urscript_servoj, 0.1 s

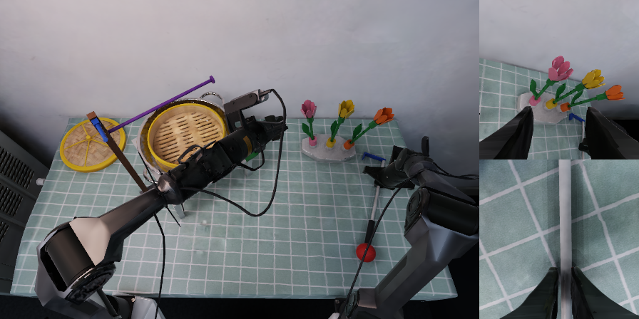R joints -23 115 -69 1 35 -1, 374 -459 18, 19 -8 -98, -40 -92 0, 8. L joints -47 101 -89 27 18 -77, 392 -88 310, 71 -56 -43, -19 -74 65, 39. Camera -17 -15 849, 50 1 -87, 1 -100 0
servoj([-0.3980, 2.0013, -1.1971, 0.0161, 0.6183, -0.0171]) # right
rq_move(235) # right
servoj([-0.8185, 1.7620, -1.5472, 0.4680, 0.3197, -1.3437]) # left
rq_move(156) # left

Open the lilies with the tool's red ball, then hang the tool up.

servoj([-0.4024, 1.9489, -1.2370, 0.0201, 0.6964, -0.0245]) # right
rq_move(255) # right
rq_move(153) # left
